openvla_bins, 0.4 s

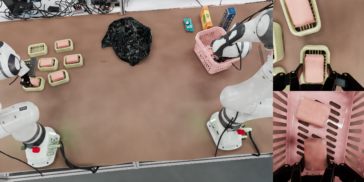R 555 -181 1289, 2 45 89, 89 -42 19, 55. L -675 -65 1236, 2 45 89, 6 89 -45, 66. Camera 1116, -2 -45 -90

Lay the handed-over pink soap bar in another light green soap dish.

126 98 68 128 128 128 38 146 103 94 122 133 118 186
